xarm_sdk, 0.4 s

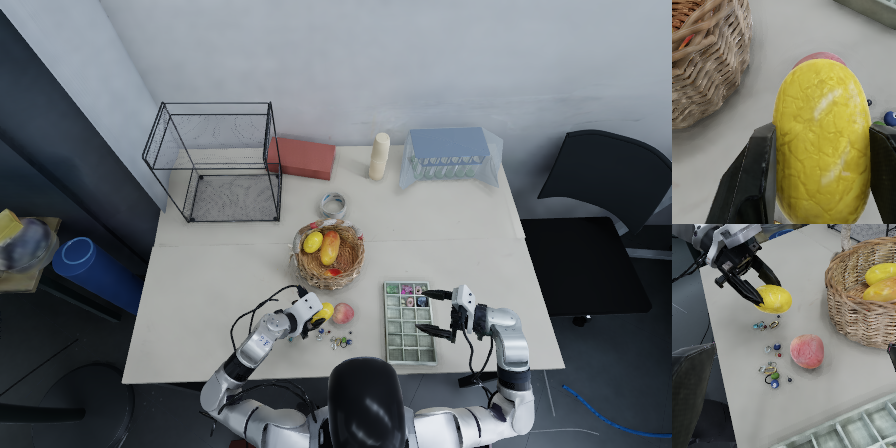R 240 -162 238, 30 92 -26, 90 -36 -25, 82. L 275 74 121, 38 -64 -67, -86 -50 0, 35. Camera 23 56 1056, 48 -3 -88, -4 -100 1
right.set_servo_cartesian([239.7, -161.8, 237.8, -136.0, -68.6, 26.0])
right.set_gripper_position(850)
left.set_servo_cartesian([274.7, 73.6, 121.1, -179.7, -48.2, -60.0])
left.set_gripper_position(363)

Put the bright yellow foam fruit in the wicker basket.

right.set_servo_cartesian([239.6, -161.7, 237.8, -135.9, -68.6, 26.0])
left.set_servo_cartesian([320.3, 61.8, 142.7, -180.6, -51.3, -43.7])
left.set_gripper_position(248)
